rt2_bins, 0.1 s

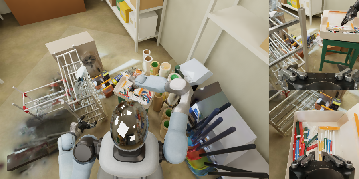R 625 42 513, 31 32 -90, 89 -43 16, 18. L 299 322 580, 79 -23 -57, -28 -96 1, 104. Camera -172 -21 1708, 56 2 -83, 5 -100 1

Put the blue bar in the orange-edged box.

0 122 133 122 132 138 129 208 128 128 128 128 128 128 0
